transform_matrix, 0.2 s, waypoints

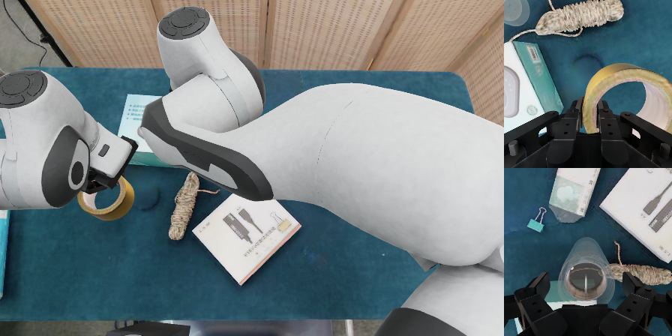R 501 126 176, -1 0 -100, -100 2 1, 85. L 393 319 160, 0 0 -100, -95 30 0, 14. Camera 177 11 835, 36 2 -93, 10 -100 2
right matrix: -0.018 -1.000 -0.005 0.501 -1.000 0.018 -0.001 0.126 0.001 0.005 -1.000 0.176; gripper: 0.085
left matrix: -0.301 -0.954 0.004 0.393 -0.954 0.301 0.003 0.319 -0.004 -0.003 -1.000 0.160; gripper: 0.014

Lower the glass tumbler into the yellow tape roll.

right matrix: -0.021 -1.000 -0.001 0.501 -1.000 0.021 -0.003 0.129 0.003 0.001 -1.000 0.175
left matrix: -0.308 -0.951 0.002 0.392 -0.951 0.308 -0.002 0.319 0.001 -0.003 -1.000 0.159; gripper: 0.000
